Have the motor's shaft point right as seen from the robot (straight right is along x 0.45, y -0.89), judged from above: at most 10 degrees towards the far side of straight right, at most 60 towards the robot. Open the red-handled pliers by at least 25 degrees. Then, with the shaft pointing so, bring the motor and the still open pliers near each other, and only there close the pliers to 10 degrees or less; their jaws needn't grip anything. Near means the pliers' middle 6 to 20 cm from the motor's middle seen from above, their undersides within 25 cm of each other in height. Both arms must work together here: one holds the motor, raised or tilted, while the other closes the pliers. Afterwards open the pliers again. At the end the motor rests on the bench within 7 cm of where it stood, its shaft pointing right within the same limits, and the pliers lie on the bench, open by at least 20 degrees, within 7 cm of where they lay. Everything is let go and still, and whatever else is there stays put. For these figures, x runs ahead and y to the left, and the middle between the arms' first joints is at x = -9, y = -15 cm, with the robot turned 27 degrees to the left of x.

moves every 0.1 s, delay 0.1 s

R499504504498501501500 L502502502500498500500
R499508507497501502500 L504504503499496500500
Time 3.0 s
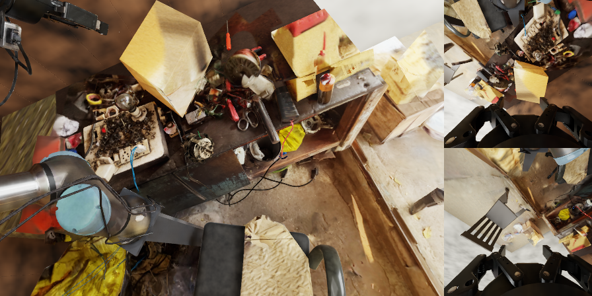C565 R650582253523586545409503541088 L410585365522588542411502545087

R497518515493502504500 L508508508499492499500
R496525523490503506500 L513512511498488498500
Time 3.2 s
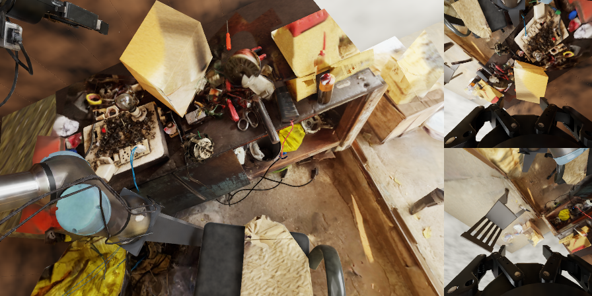C565 R650583253522587544409502542088 L410586365522588542410502544087

R494537533485505509500 L518517517497483497500
R493546542480506511500 L523521521496478497500
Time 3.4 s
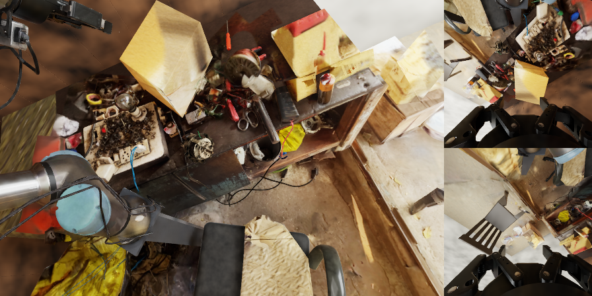C565 R650586255521589540410502543088 L411587366521588542408503539087

R487557553477508514500 L528526525496474496500
R482564561474509516500 L532530528495470496500
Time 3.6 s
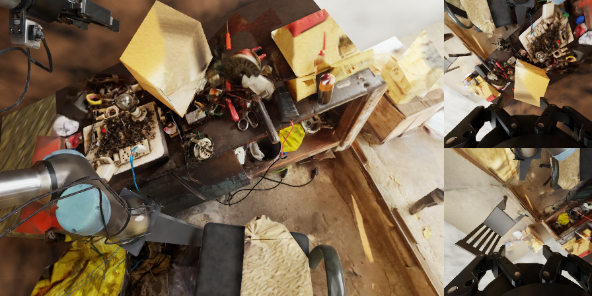C565 R649593261516594531411500545088 L414590370517589542404505529087

R472567567475511516500 L534532530495468496500
R462568569477512516500 L536534531495466496500
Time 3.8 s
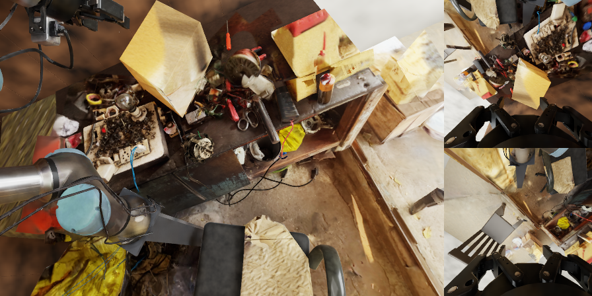C565 R647599267511597523412499548088 L417593372515589542402507520087

R449563569482514514500 L536534532495466496500
R439558568486515512500 L537534532495465495500
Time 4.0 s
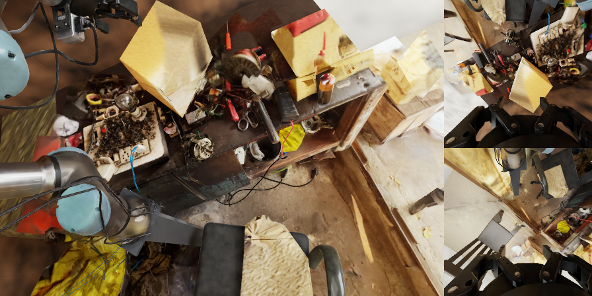C565 R643607275505599513415498552088 L421597376510590542401508506087

R426550566492517510500 L537534532495465495500
R416543564497518508500 L537534532495465495500
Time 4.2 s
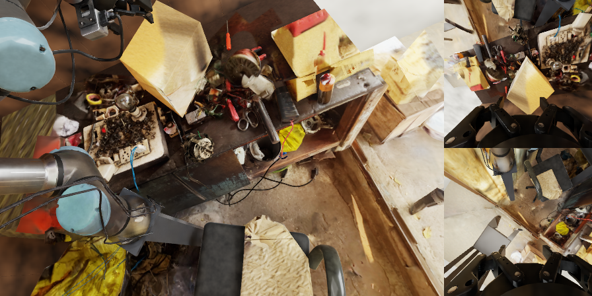C565 R636614283500600506418497558088 L426601379506591541401510491087

R407536562502520505500 L537534533495465495500
R400531561506521504500 L537534533495465495500
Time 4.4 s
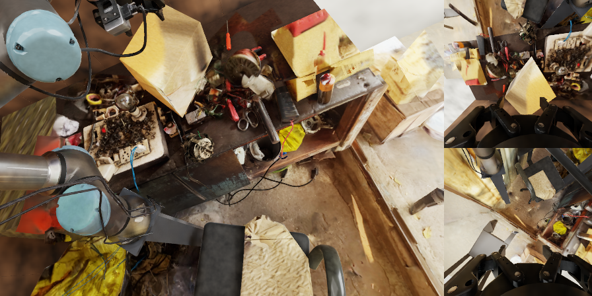C565 R624621293497600504424495565088 L431606384501592539405512473087

R396528559508521503500 L538534533495465495500
R393527557509521502500 L538534532494465495500
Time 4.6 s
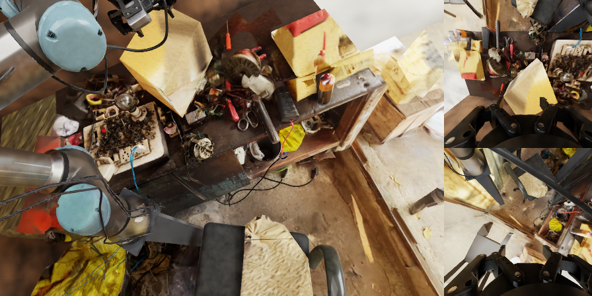C565 R612624301496600507431492572088 L436610388497593537410513459087

R391527554509521502500 L538534532494465495500
R389526551509521502500 L537534532494465495500
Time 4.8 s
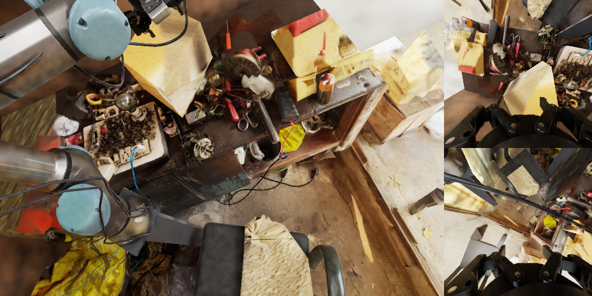C565 R600627308496599511437489577088 L440614392494594534417514446087

R388527544509521502500 L537535532494465495500
R387527539508521501500 L537535532494465496500
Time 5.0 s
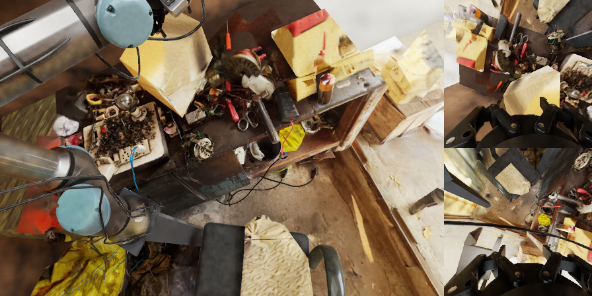C565 R590629312497599514443486581088 L444617395492595531424514437087

R385527531508521501500 L537535532494465496500
R384527525508521501500 L537535532494465496500
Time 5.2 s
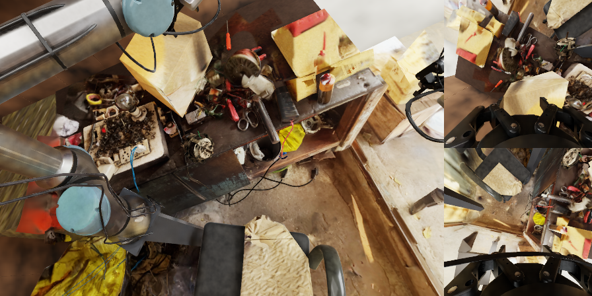C565 R573634318498598519452483586088 L449623400489596526437513424087

R382527518508520501500 L536535532494464495500
R381527511507520501500 L536535532494464495500
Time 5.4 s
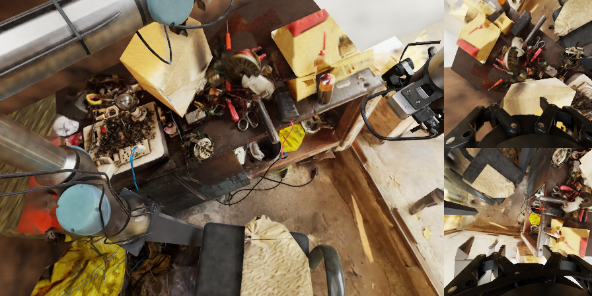C565 R559637321500598522460480589088 L454627403487597522449512415087

R379528506507520502500 L537535532494464495500
R379528502506520502500 L537535532494465495500
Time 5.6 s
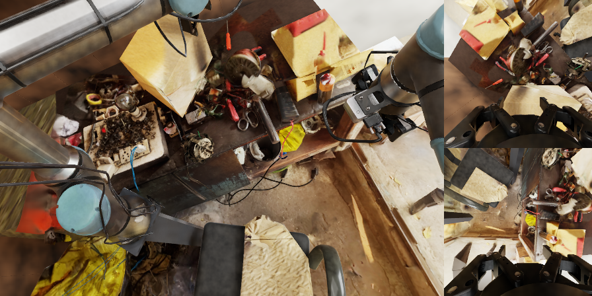C565 R549640322501597524465478591088 L457630406486597519459512410087

R378528500506519502500 L537535532494465496500
R378528499506519501500 L537535532494465496500
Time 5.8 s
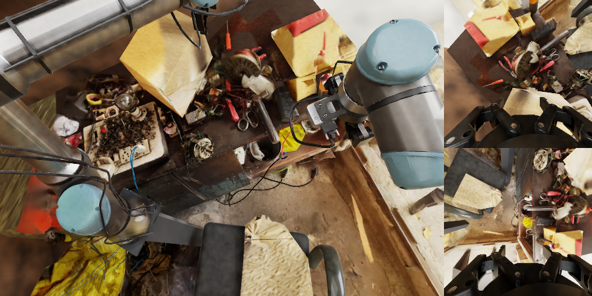C565 R531644323503596527475475594088 L463635411486598513476510403087

R378528499506519501500 L537535532494465496500
R378528499506519501500 L537535532495465496500
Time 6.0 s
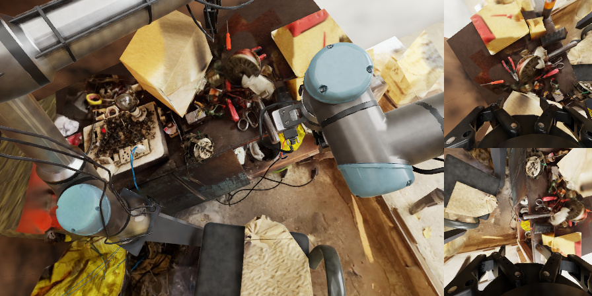C565 R520646323504596528481473594088 L466638414486598510487508401087

R378528498506519501500 L537536532495466496500
R378528498506520501500 L536537531495468496500
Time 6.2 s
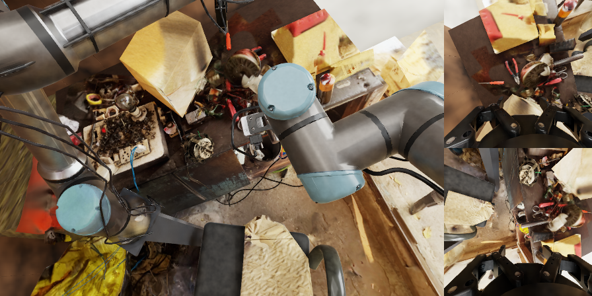C565 R506650323506595530489471595088 L470642418486599505502506400087

R380529498506519501500 L535540529496473496500
R381529499506519501500 L533542528496476497500
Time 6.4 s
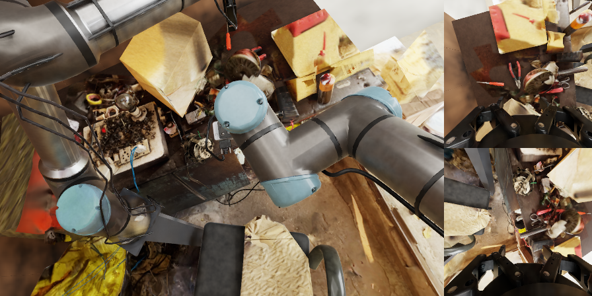C565 R491653323508594532497468595088 L475646421487599502516504401087

R385530502506518502500 L532545526497482497500
R389531504506517502500 L530547525498487498500
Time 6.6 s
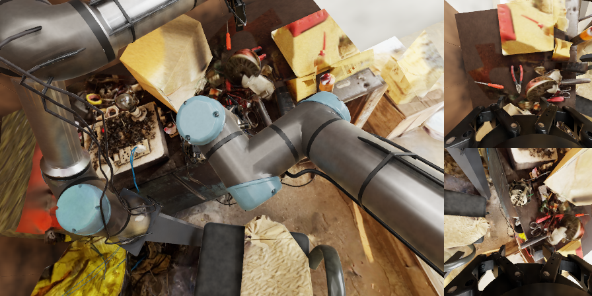C565 R473657323511594534506466594088 L480653425489599498528501404087

R396531506506515502500 L528547523498491499500
R401531508505514502500 L526547521499495499500
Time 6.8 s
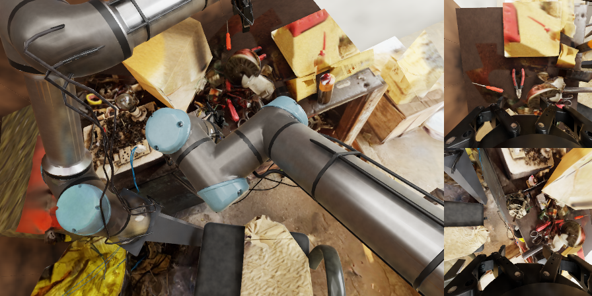C565 R463660324512593535511464593088 L483657427490599497532501405087

R413529510505512502500 L522542518
R423528511504510502500 L519537515
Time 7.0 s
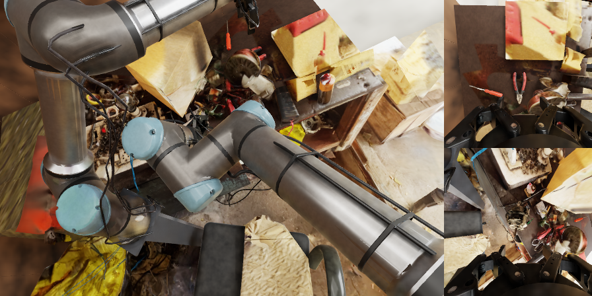C565 R451664325514592536517462591088 L486662430490599496534500406087

R436524511504508501500 L515529512
R447521510503506501500 L512523509
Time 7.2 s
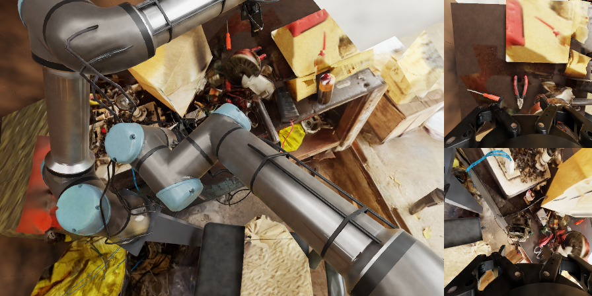C565 R442667327514592537522460589088 L488667432490599496535500406087

R460517508502504501500 L508515506
R470513507502503501500 L506510503
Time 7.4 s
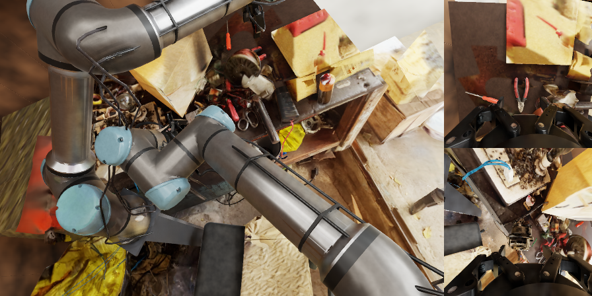C565 R435669328515591538524459588088 L489670433490599496535500406087

R480509504 L504505502
R488506503 L503503501
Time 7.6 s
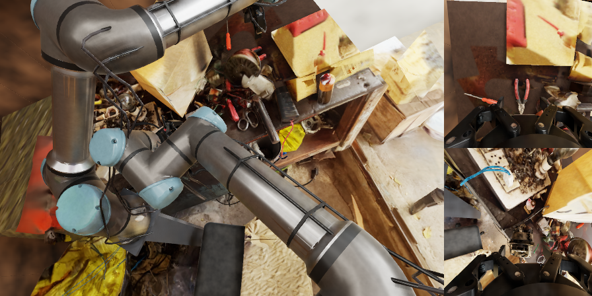C565 R431671329515591539526459587088 L490671434490599496535500406087

R493503501 L502501500
R496502500
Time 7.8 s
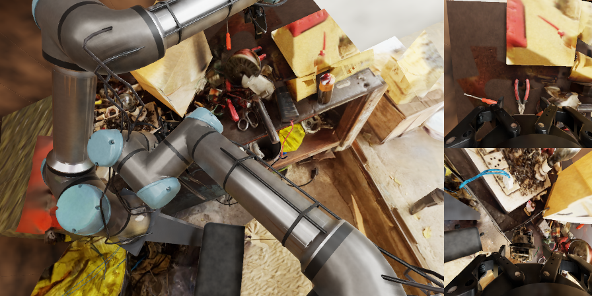C565 R429672330515591539526458587088 L490672434490599496535500406087

R498501500
hold
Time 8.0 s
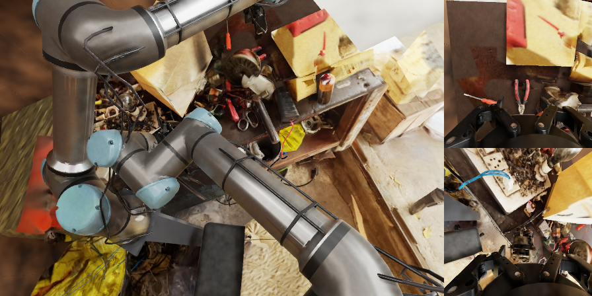C565 R429672330515591539527458587088 L490672434490599496535500406087

hold
hold
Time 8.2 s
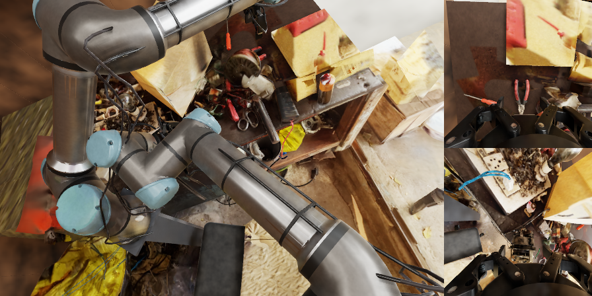C565 R428672330515591539527458587088 L490672434490599496535500406087

hold
R502503502 L500502500500500500471
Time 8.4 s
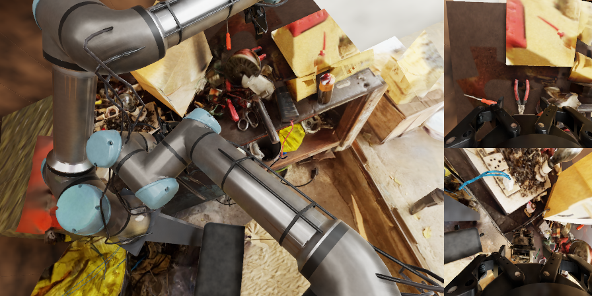C565 R428672330515591539527458587088 L491672434490599496535500406087

R503507504501501499500 L500504500500500500471
R504515509 L500508498500500500460
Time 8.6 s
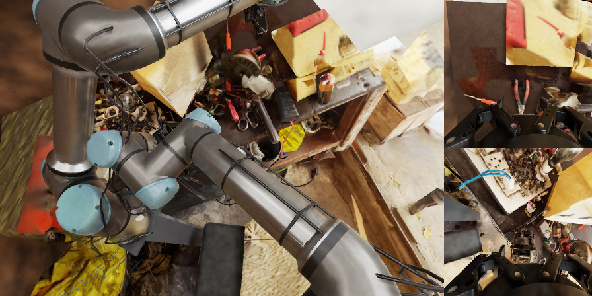C565 R429673329515591539526458587088 L491672434490599496535500406087

R506524514503502498500 L500511497500500500460
R507534518504502497500 L501516496500500500460
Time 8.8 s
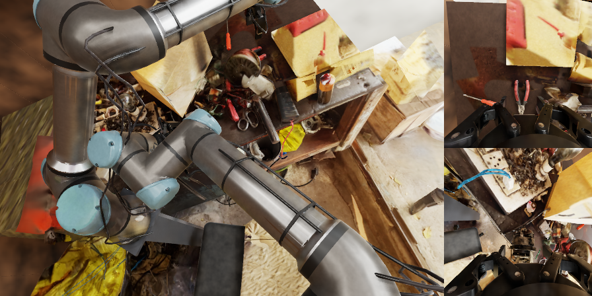C565 R429674330516591539526458587088 L491672434491599496535500406069

R508539521504502496500 L501519495500500500460
R508541522504502495500 L501523495500500500460
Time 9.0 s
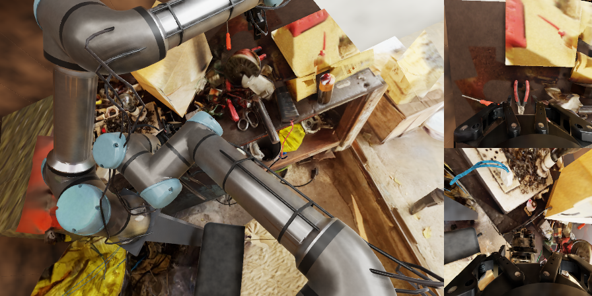C565 R430679332518590541527456586088 L491674433491599496535500406047

R508540521504503495500 L501527495500501500460
R508535518503502495500 L500532495500501501460
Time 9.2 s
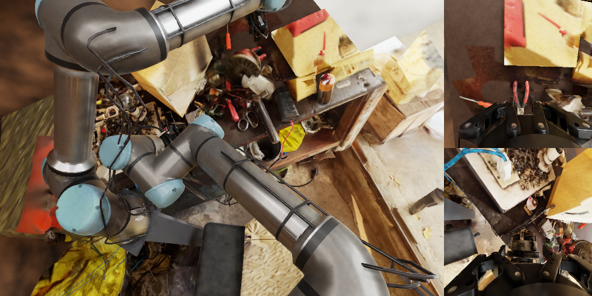C565 R431683334519589542526454585088 L491676433491600496535500406033

R507529515503502496500 L499536496500501501473
R505521512502502497500 L499538497500500501485
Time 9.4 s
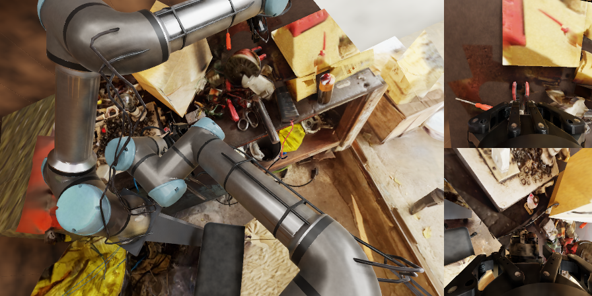C565 R431687336522588543526452584088 L491680432491600496535500406011

R504515509501501497500 L498539498500500500491
R503509506 L498534499
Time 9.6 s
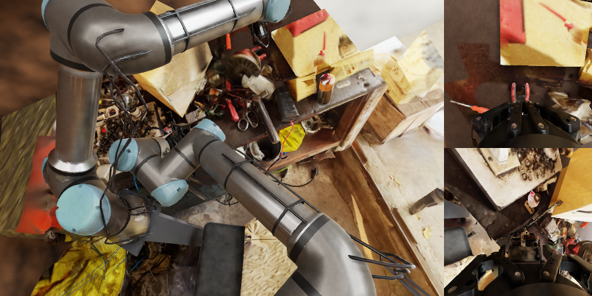C565 R432690338523587544526451583088 L491684432490599496534500406001

R502506504 L498528499
R502503503 L498519499
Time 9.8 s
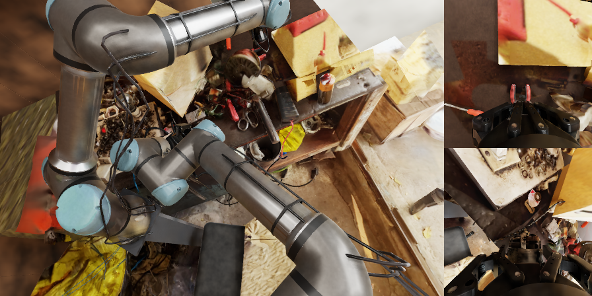C565 R432691339524587544526451583088 L491689432491599497534500406000

R501502502 L498512499
R501501502 L498507500
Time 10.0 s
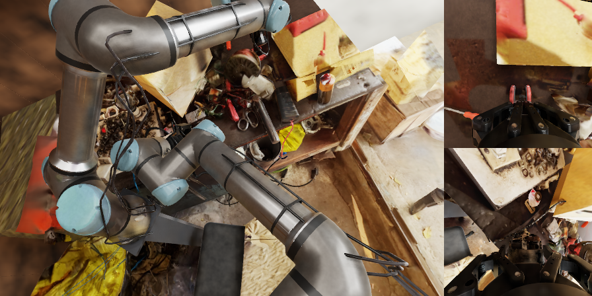C565 R432692339525587544525451583088 L491691432491600497534500406000

L498504500
L498502500
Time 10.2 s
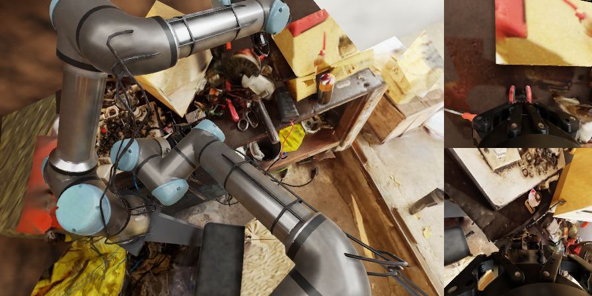C565 R432692339525586544525451583088 L491692431491600497534500406000

hold
hold
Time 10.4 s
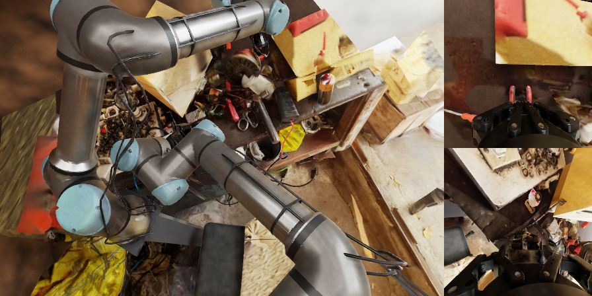C565 R433692339525586544525451583088 L491693431491600496534500406000

hold
hold
